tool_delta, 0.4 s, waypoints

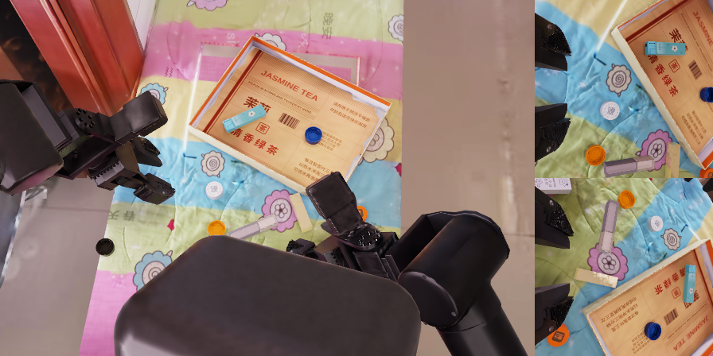R 74 928 293, -30 84 46, 83 0 55, 41. L -179 929 399, 40 90 18, 40 1 -92, 38. Camera 1002, 0 92 39, 100 0 0

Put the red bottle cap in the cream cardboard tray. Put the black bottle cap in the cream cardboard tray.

R385400438500499501507 L369562449497499504510
